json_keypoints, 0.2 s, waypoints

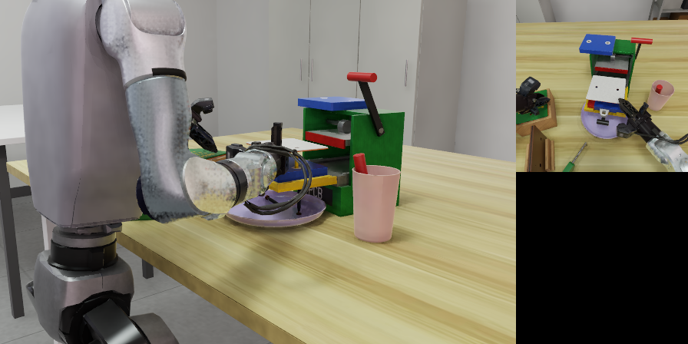R 304 -25 128, 82 57 0, -1 0 -100, 3. L 339 236 97, 66 -29 -70, 48 87 9, 23. Camera -265 -676 291, 61 76 -22, 78 -62 0
{"right": {"points": [205.7, -93.8, 128.3, 304.2, -25.2, 139.2, 304.1, -25.1, 116.5]}, "left": {"points": [260.1, 271.4, 180.0, 349.2, 254.8, 98.4, 328.6, 217.4, 94.8]}}

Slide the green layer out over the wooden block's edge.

{"right": {"points": [204.3, -93.7, 120.8, 303.2, -25.7, 130.9, 303.3, -25.9, 110.9]}, "left": {"points": [260.2, 271.4, 180.1, 349.5, 255.3, 98.6, 328.4, 217.0, 94.8]}}
